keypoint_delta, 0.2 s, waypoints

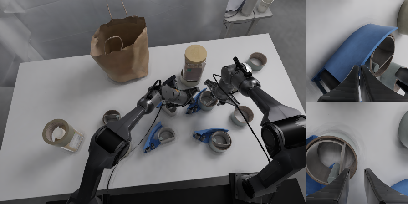R 233 786 356, 0 100 0, 69 0 -72, 18. L 126 800 370, 64 75 19, 72 -67 18, 0. Camera 871, -5 91 42, 100 6 0

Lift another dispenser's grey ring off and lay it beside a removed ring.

R501528501497500505503501499 L501513498496504494495503494
